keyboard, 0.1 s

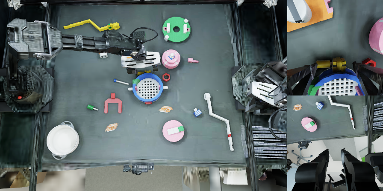R 332 720 130, -26 93 -27, 94 18 -28, 21. L 7 956 342, 20 98 1, 98 -20 3, 67. Camera 990, 0 97 24, 100 0 0

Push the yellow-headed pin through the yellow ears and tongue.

R> x1
